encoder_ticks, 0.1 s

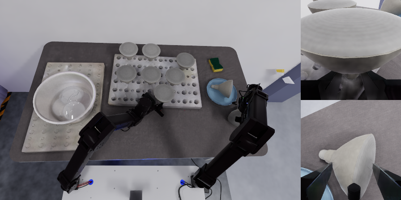R joints -34 118 96 -57 15 76, 338 -586 66, -2 -30 -95, -93 36 -9, 73. L joints -44 134 79 34 5 3, 433 -137 43, 61 -71 -36, -76 -65 -1, 33. Camera 2 -2 925, 44 -7 -90, -2 -100 7
1663,3392,3141,1399,2219,2917,73,1547,3575,2952,2439,2102,2078,33

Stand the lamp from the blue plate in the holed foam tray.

1662,3384,3163,1368,2214,2916,32,1549,3577,2943,2468,2106,2078,0
